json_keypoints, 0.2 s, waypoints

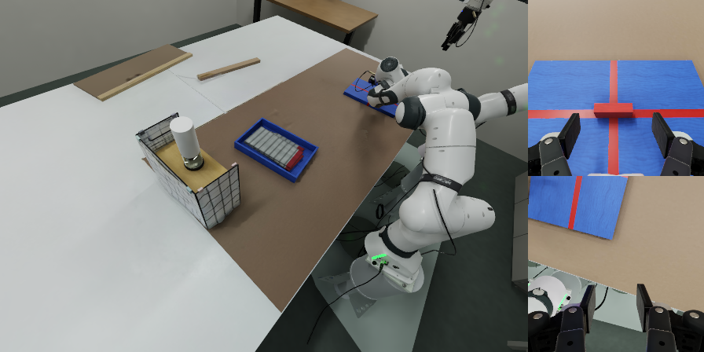R 311 -571 328, 0 0 -100, 34 -94 0, 40. L 462 -394 86, 6 -76 -65, -100 -8 0, 78. Camera 264 981 717, 32 -49 -81, -74 -66 11
{"right": {"points": [310.8, -570.9, 447.5, 300.6, -542.6, 327.5, 321.2, -599.1, 327.5]}, "left": {"points": [454.4, -303.2, 163.6, 413.1, -398.5, 86.1, 510.6, -390.3, 85.9]}}

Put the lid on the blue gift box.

{"left": {"points": [455.3, -304.2, 164.2, 414.9, -399.8, 86.4, 512.9, -390.8, 86.8]}}
